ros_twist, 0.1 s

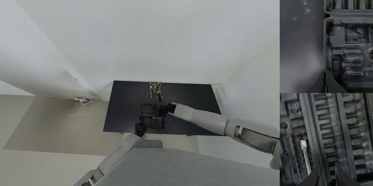R 415 -112 78, 10 34 -94, 96 -26 1, 23. L 321 54 27, 53 -3 -85, -8 -100 -2, 4. Base. Head 0 63. Camera 162 57 976, 46 1 -89, 1 -100 -1

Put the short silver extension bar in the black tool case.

right_twist: {linear: {x: 0.106, y: -0.017, z: -0.002}, angular: {x: -0.01, y: -0.02, z: -0.69}}
right_gripper: {position: 0.023}
left_twist: {linear: {x: 0.000, y: 0.000, z: 0.000}, angular: {x: 0.00, y: 0.00, z: 0.00}}
left_gripper: {position: 0.000}
cmd_vel: {linear: {x: 0.000, y: 0.000}, angular: {z: 0.00}}
head: {pan: 0.00, tilt: 0.00}
